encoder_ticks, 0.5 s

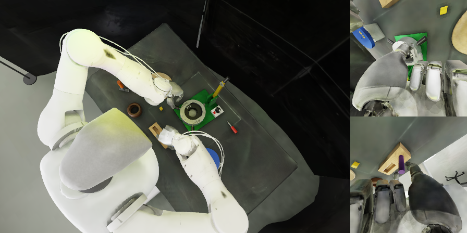R joints 100 -42 -32 116 -130 -3 26, 252 -22 101, -1 5 -100, -2 -100 -5, 32, tips -50 -75 199, -47 -115 198, -27 -77 97, -7 -79 92, 11 -87 82. L joints 127 -26 -55 109 -26 -13 -38, 418 92 131, -22 -17 -96, 89 37 -26, 26, tips -47 76 195, -48 112 195, -27 78 99, -5 79 94, 13 85 84. Camera 222 -158 1119, 14 19 -97, 75 -66 -2
3183,1568,1680,3366,569,2012,2340,32,-50,-75,199,-47,-115,198,-27,-77,97,-7,-79,92,11,-87,82,3493,1756,1421,3290,1749,1902,1612,26,-47,76,195,-48,112,195,-27,78,99,-5,79,94,13,85,84

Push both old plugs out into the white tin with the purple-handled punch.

3201,1588,1640,3362,576,1988,2314,16,-46,-83,196,-44,-106,195,-27,-77,97,-7,-79,92,11,-87,82,3493,1756,1421,3290,1749,1902,1612,26,-47,76,195,-48,112,195,-27,78,99,-5,79,94,13,85,84
